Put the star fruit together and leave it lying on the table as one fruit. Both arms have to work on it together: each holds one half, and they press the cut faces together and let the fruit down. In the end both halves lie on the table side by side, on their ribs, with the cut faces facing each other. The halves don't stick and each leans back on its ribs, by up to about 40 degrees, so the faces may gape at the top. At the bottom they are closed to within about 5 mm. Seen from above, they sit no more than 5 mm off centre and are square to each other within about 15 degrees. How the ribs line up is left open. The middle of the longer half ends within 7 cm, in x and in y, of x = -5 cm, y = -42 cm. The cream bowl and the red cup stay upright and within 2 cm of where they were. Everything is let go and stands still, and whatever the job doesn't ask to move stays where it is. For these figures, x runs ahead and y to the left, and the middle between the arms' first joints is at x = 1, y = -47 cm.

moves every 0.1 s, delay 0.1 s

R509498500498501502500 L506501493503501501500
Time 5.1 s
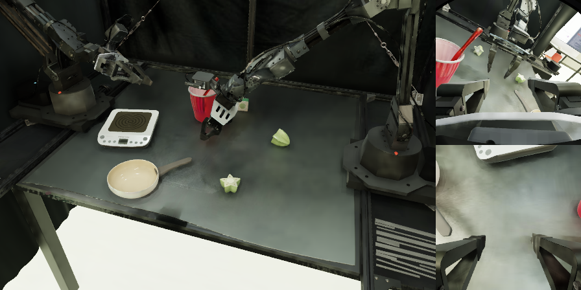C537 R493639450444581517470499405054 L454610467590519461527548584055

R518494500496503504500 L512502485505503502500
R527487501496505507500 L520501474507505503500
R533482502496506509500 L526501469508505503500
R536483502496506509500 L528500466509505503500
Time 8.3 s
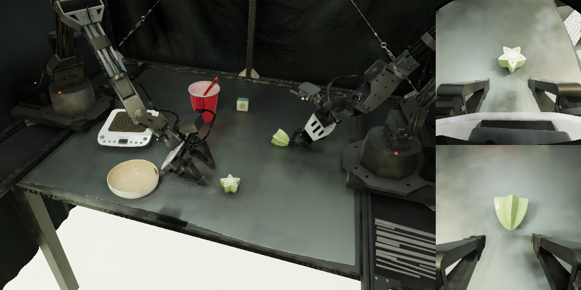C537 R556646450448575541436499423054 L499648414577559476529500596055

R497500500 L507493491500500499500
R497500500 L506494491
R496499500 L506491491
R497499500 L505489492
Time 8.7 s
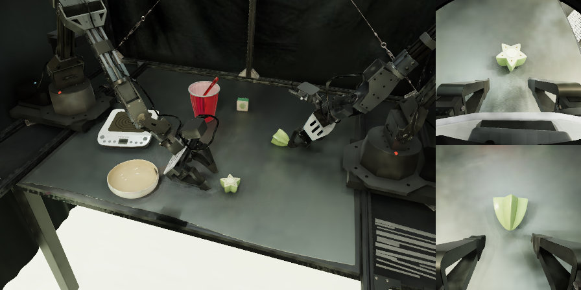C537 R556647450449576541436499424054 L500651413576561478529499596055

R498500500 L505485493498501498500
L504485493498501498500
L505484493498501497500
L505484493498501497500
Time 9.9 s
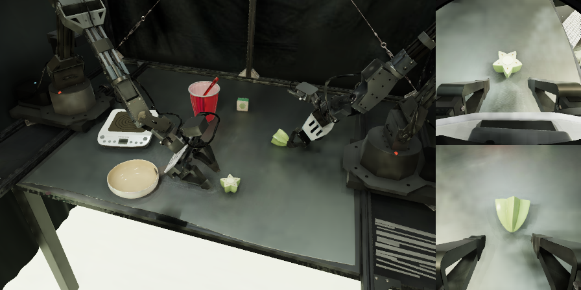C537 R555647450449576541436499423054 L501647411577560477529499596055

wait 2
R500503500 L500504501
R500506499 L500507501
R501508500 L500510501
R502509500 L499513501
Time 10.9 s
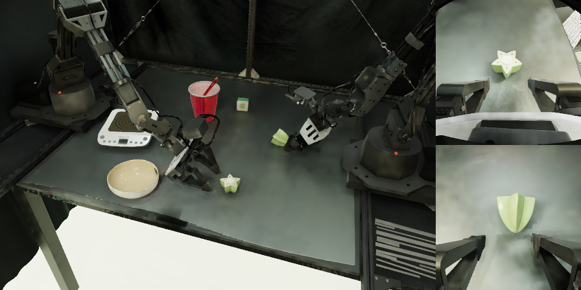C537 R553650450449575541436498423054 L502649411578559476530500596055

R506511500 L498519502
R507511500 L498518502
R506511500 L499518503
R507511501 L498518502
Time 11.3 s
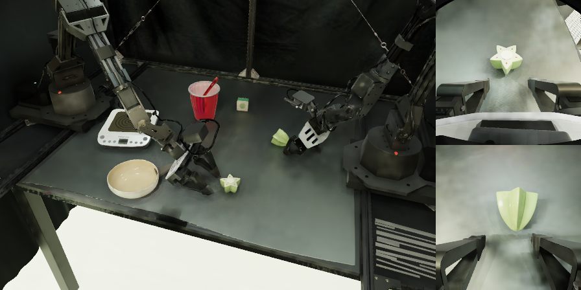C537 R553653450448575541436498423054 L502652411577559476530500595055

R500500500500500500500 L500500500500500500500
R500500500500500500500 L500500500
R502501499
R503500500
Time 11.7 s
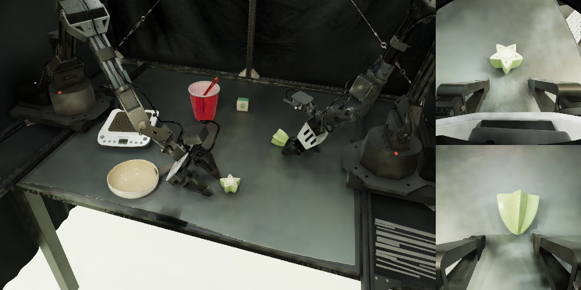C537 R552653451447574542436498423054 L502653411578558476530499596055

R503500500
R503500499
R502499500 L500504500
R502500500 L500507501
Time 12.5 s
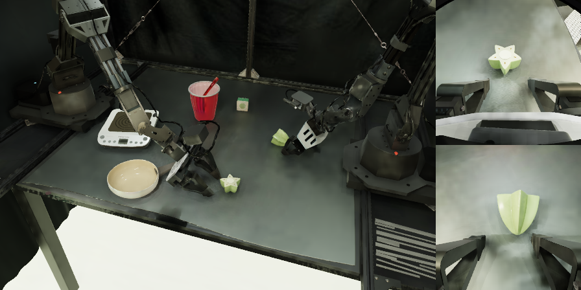C537 R552653451448574541436498423054 L502653410578558475530500595055

L500500500500500500500
L500500500
L500502501
hold
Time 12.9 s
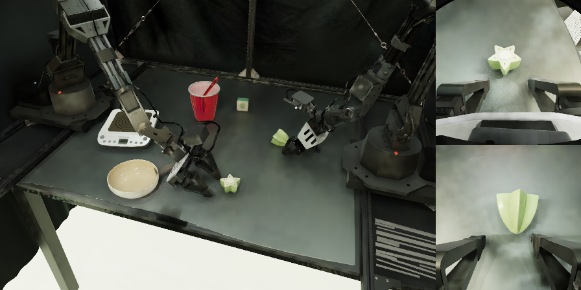C537 R552653451448574541436498423054 L502653410578558475530500595055

hold
R500498502502500502500 L502500501500500498500
R499497504505500505500 L505499502499499495500
R499495506508500510500 L507499504498499493500
R498493507511499512500 L507502506499499493500
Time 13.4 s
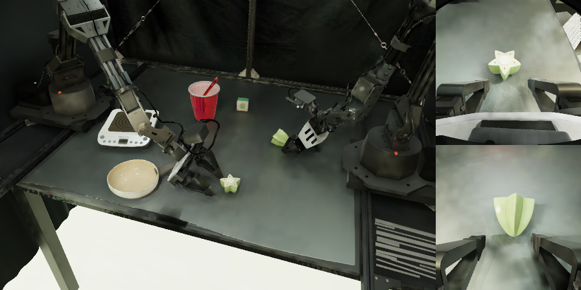C537 R552652452445570545435498424054 L504650409581553475530501596055

R497495507511499511500 L503508508501500496500
R495496506510498509500 L500511508
R492498506509498509500 L499511508
R492500506507499508500 L498512508
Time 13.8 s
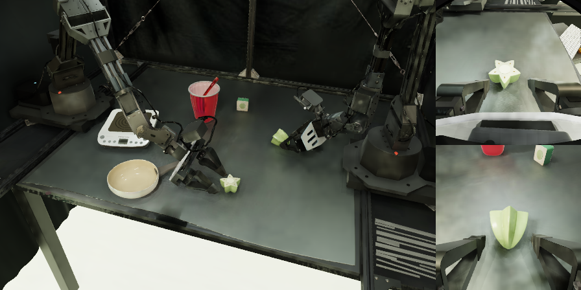C537 R551650456436556553435499424054 L506648409584548473530500595055

R493500506505499506500 L499512509502498502500
R493500505505500505500 L498513509502498502500
R495500505503501504500 L499509507
R496500502 L499506505
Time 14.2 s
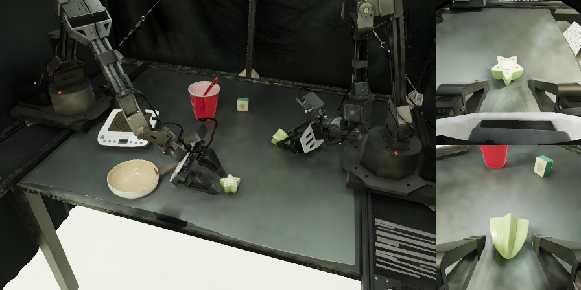C537 R548650457432547556436500423054 L505651410583549474529500596055

R498500500 L500503503
R498501500
hold
R498501500
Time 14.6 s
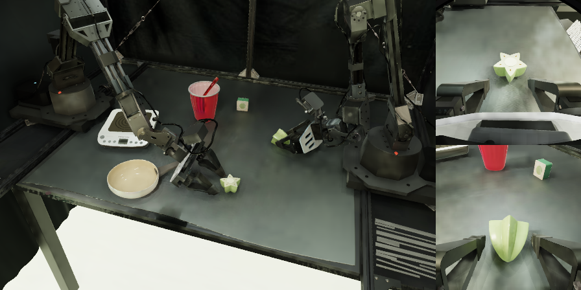C537 R548650458431546557436500423054 L505652411583549475529499596055

hold
hold
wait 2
R499501501 L502499498
R498500502 L504499497
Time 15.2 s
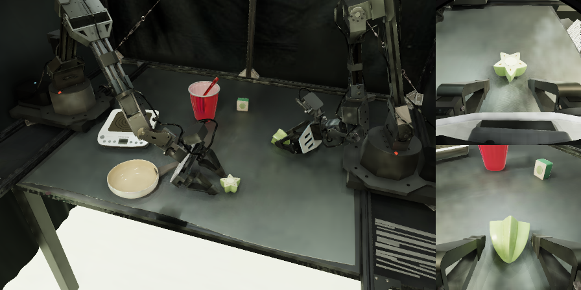C537 R548650458431546557436499423054 L505652411583550476529499596055

R497500503 L508498496
R496500504 L511496494
R496498504500499500500 L512496496
R497498504 L512495496
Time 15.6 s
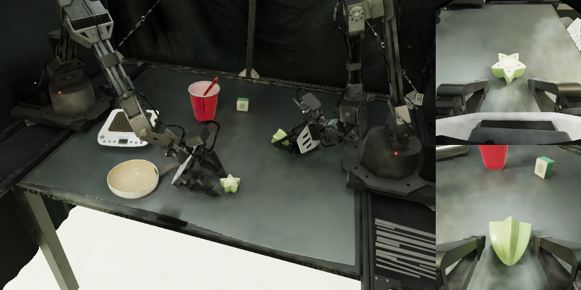C537 R547651458432547556436499423054 L507652410583550475529498596055

R497496503 L512494496
R497496502 L512493496
R498496501 L510494497
R498496501 L508495498
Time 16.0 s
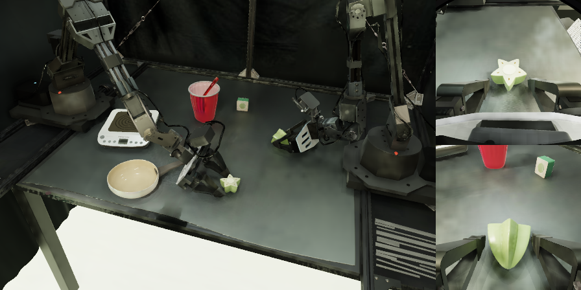C537 R546651459432547556436499423054 L509652410583550476529498596055

R498496501 L506494497
R498497501 L505494498
R499498500 L504495498
L504495498
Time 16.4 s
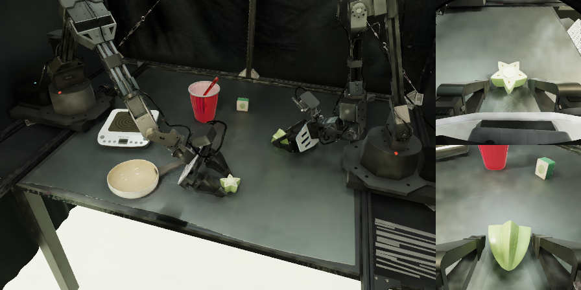C537 R546650459431547556437499423054 L510652409583550476529498596055

L504495498
L503496499
L502498499
L501498499
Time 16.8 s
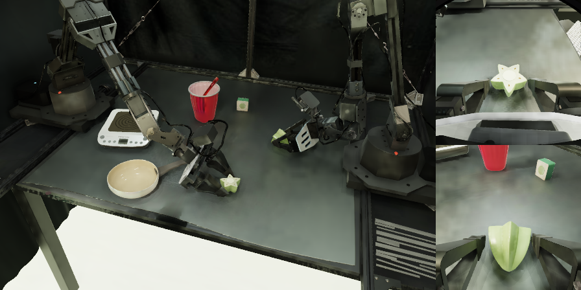C537 R546650459431546556437499423054 L511651409583550475529499596055

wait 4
R500500500500500500494 L499500500499500500494
R500500500500500500494 L499500500499500500494
R500500500500500500489 L500499500499500500489
R500500500500500500489 L499501500500500501489
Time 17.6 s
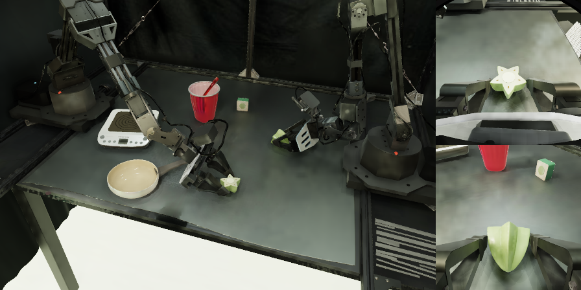C537 R546650459431546556437499423048 L511650409583549475529499596048

R500500500500500500489 L500500500500500500489
R501500500500500500489 L500500500500500500489
R500500500500500500489 L499500501500500500489
R500500500500500500494 L500500501500500500494
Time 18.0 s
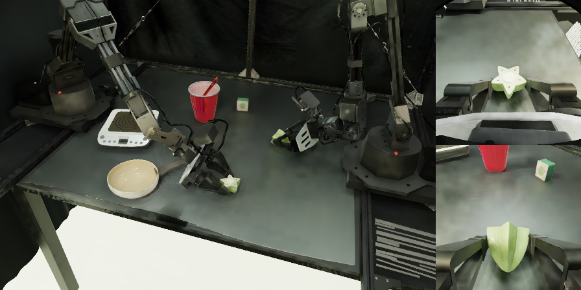C537 R546650459431546556437499423044 L511650409583549475529499596044

R500501500500500500494 L500500501500500500494
R500500500500500500494 L500500501500500500494
R500500500500500500504 L500501501500500500504
R499498499499497498500 L499499502499502503500
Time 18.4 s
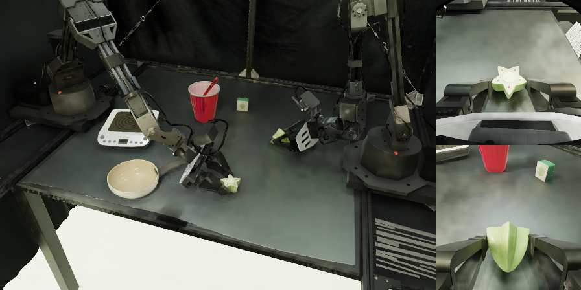C537 R546650459431546556437499423044 L511650409583549475529499596043

R497495499498495496500 L497497502498504505500
R492491499496491492500 L493493507496508511500
R485490497495486489500 L489489511495511515500
R475492497494483488500 L487486521497511518500
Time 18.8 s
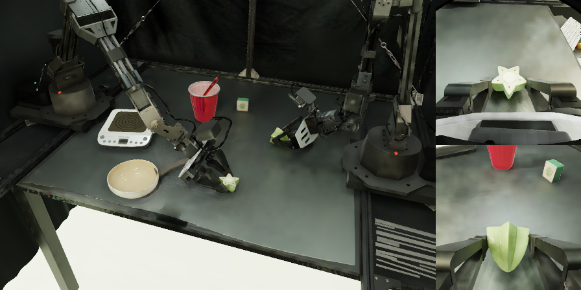C537 R544648459430552548444501417044 L510650410576556468535506594043

R468495498494482487500 L484487528499510519500
R467497500495483488500 L480490532500508519500
R469499502496485489500 L478492533501507518500
R478499504498489492500 L482495527502505514500
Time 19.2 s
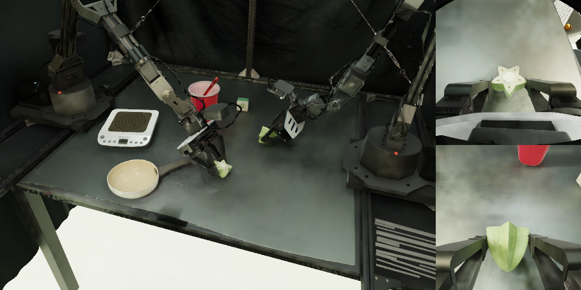C537 R534647458430566529462501408044 L504647420558571459542517589043

R485499504500492494500 L483496528504504513500
R489500503500494496500 L481497531505504515500
R492501503499496497500 L482497527505504513500
R494501503 L483499531506502514500
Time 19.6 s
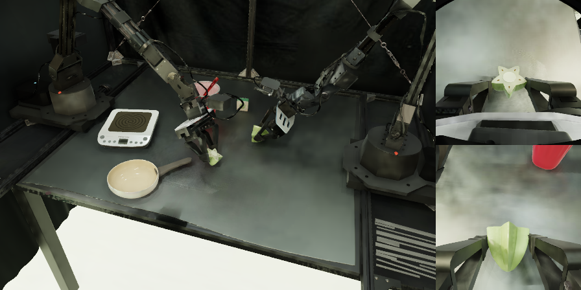C537 R529646458433571522471501404044 L498646431542582461542521588043

R497501503 L481500533507502516500
R497500503 L485499527506501513500
R498500503 L489497527507501513500
R497500503 L488497529509501514500
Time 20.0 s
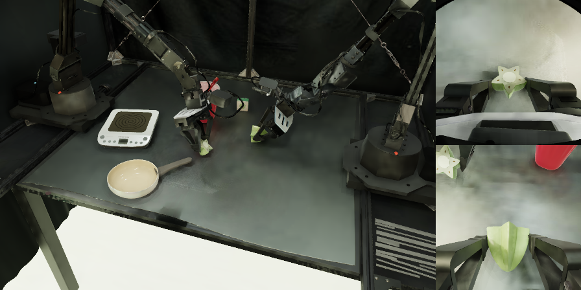C537 R529646458433571520473502404044 L491647443525591468539521590043

R498500502 L487498530512502516500
L489499530513501517500
L491503524515502517500
L491507521516502517500
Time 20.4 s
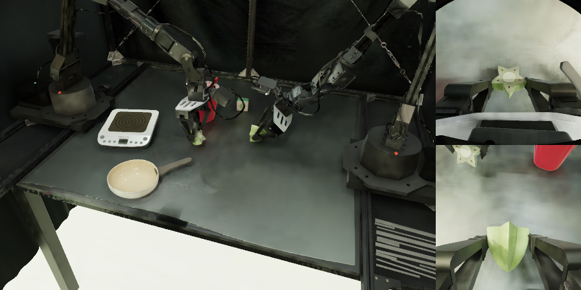C537 R528646459433571521472501404044 L486646454506598481536515592043

L494507515516503515500
L496508510516503514500
L498508503512503510500
L499509498508503507500
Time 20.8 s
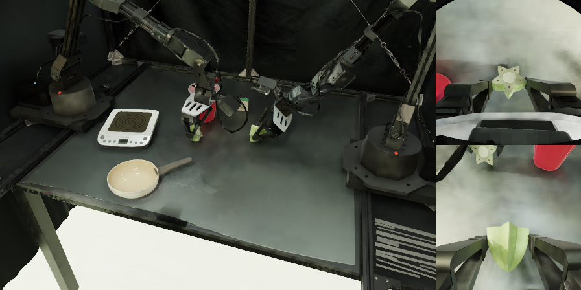C537 R528646459433571521472501404044 L484648461489599500536504593043

L500508496504502503500
L500507495
L500505494
L500504494
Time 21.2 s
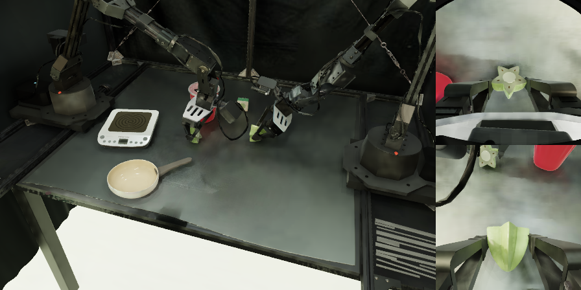C537 R528646459433571521472502404044 L484650462485599506537500593043

L500503494500501501514
L500502494500501501512
L500502494500501501508
L500502495
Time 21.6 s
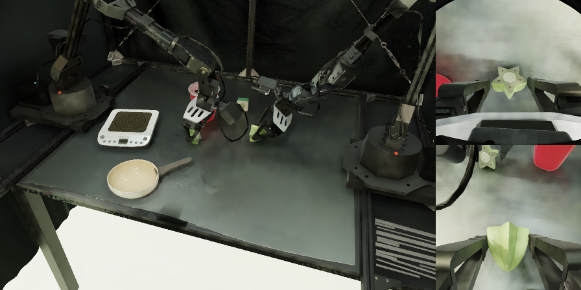C537 R528646459433571521472502404044 L484651461485599506537500593053

L500500497
hold
L500499500499500497500
L500500500498500494500
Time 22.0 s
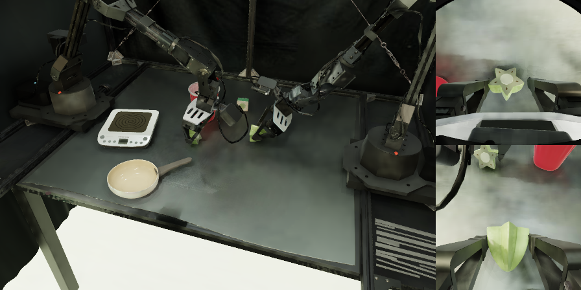C537 R528646459433571521472501404044 L484651460485599506538500593054

L499498500495500487500
L498496500493500482500
L498495500491500479500
L497496500491501478500
